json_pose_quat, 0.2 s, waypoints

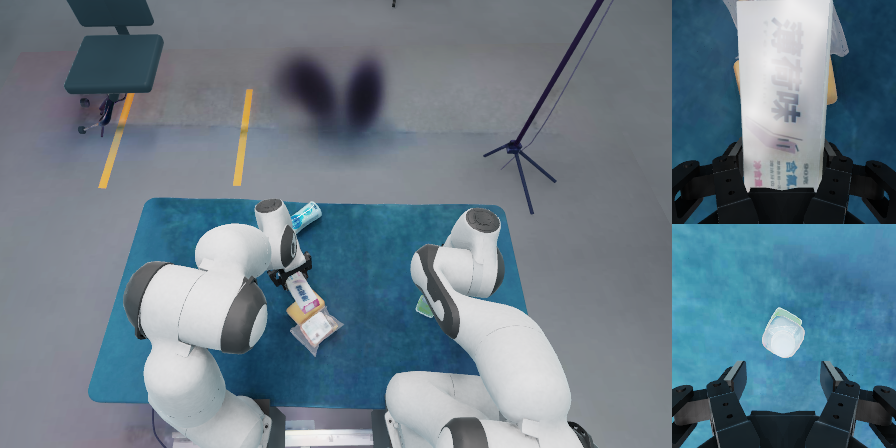R 317 -326 230, 0 0 -100, -100 -2 0, 62. L 387 92 86, -24 -13 -96, -47 88 -1, 55. Camera -94 -2 1265, 50 -3 -87, -4 -100 1
{"right": {"position": [0.317, -0.326, 0.230], "rotation": [0.002, -0.713, 0.701, -0.001], "gripper": 0.062}, "left": {"position": [0.387, 0.092, 0.086], "rotation": [0.134, 0.238, -0.961, 0.036], "gripper": 0.055}}

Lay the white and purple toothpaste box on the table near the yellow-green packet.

{"left": {"position": [0.386, 0.092, 0.107], "rotation": [0.135, 0.238, -0.961, 0.035], "gripper": 0.015}}
